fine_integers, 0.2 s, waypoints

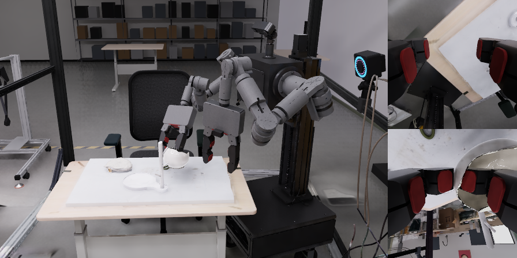R 511 -118 107, 47 42 -78, -54 83 13, 2. L 368 248 201, -1 -14 -99, 53 -84 11, 106. Camera 989 1614 912, -32 -88 -34, -94 34 0
51077,-11831,10691,-6600,24132,4030,225,36753,24801,20131,28892,8364,-772,10600

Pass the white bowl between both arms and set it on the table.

48653,-8021,10306,-7423,23824,4644,0,36439,19579,20117,27830,10218,-924,10600
